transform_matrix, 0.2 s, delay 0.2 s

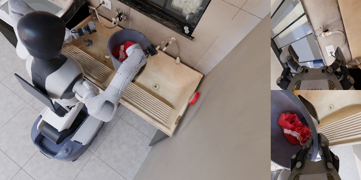R 348 -409 537, 51 7 -86, -36 -89 -29, 8. L 467 74 468, 83 -54 9, 31 33 -89, 126. Camera -228 -641 1353, 42 16 -89, 55 -83 11
right matrix: 0.781 -0.355 0.513 0.348 -0.452 -0.889 0.074 -0.409 0.430 -0.290 -0.855 0.537; gripper: 0.008
left matrix: -0.453 0.314 0.834 0.467 -0.773 0.328 -0.543 0.074 -0.445 -0.891 0.094 0.468; gripper: 0.126

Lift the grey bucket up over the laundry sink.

right matrix: 0.800 -0.333 0.498 0.336 -0.430 -0.898 0.090 -0.381 0.418 -0.286 -0.862 0.539; gripper: 0.000
left matrix: -0.462 0.403 0.790 0.457 -0.704 0.376 -0.603 0.059 -0.540 -0.835 0.110 0.460
